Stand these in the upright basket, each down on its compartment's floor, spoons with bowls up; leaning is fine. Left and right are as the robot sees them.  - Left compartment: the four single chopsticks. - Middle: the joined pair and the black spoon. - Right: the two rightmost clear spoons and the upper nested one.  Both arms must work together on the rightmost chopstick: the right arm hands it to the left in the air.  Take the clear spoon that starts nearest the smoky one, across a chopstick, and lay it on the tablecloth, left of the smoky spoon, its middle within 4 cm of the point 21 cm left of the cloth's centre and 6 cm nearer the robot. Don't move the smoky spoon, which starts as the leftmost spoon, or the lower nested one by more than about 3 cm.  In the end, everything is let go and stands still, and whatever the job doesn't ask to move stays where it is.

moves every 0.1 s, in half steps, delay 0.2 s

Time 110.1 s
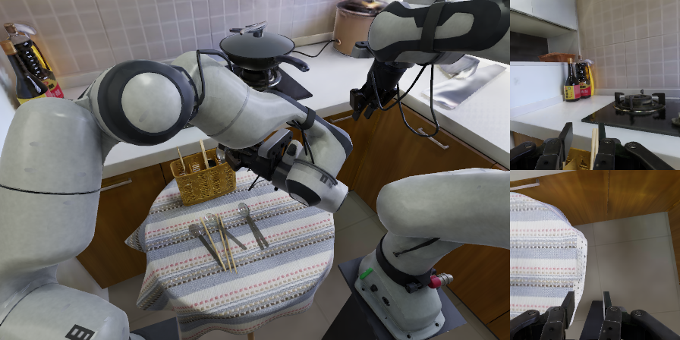C547 R574628419488599512595507531035e595537293 L476640407418498557557512581031e455562338

hold
L498506499
L498506499
L498506499
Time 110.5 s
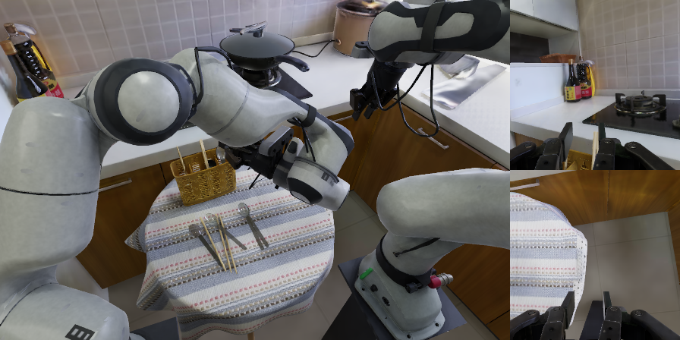C547 R574628419488599512595507531035e595537293 L476639406418498557556512582031e455561337

L500506500
L500506500
L500506500
L500506500
L500506500
L498508499498502499500e498498499
L491516495492500499500e497496497
L484530485483498500500e495492496
L475542476471494502500e494488493
L465554468463492503500e493482489
L454562457454490502500e491476484
L448568444446488501500e489470479
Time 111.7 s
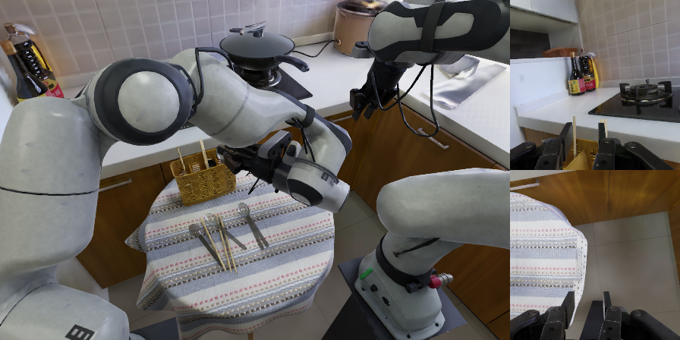C547 R574628419488599512595507531035e595537293 L475644403416504554554521582031e455561337

L443572429441486499500e488464474
L443574414436484495500e487460472
L444578400431482491500e487458467
L449578387428480486500e486456465
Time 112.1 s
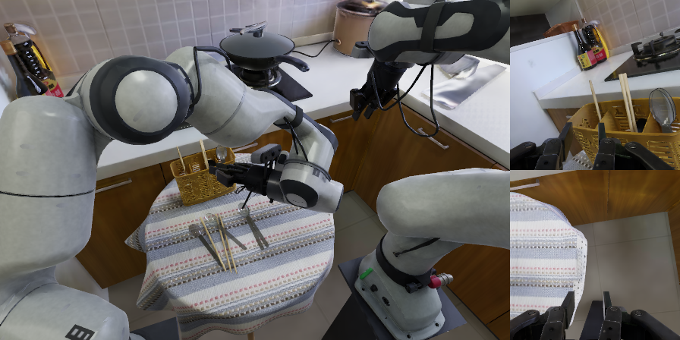C547 R574628419488599512595507531035e595537293 L468656393412519543547544576031e454559336

L455578376426480481500e486456463
L466574368426478474500e485456460
L479570362429476467500e483454459
L494564363434474460500e482454457
